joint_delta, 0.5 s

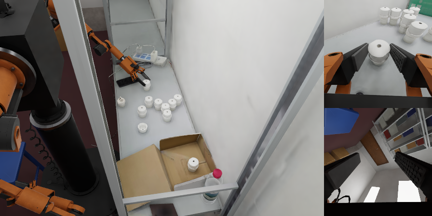R joints 73 -95 -68 -73 6 142 34, -199 -212 80, -90 44 -5, -40 -76 51, 73. L joints -69 -36 124 -107 -21 2 -10, 451 385 57, 63 -53 -57, -64 -77 0, 46. Camera 331 -744 1008, 13 68 -72, 98 -18 1

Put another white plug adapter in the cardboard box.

L488495477368520644475484
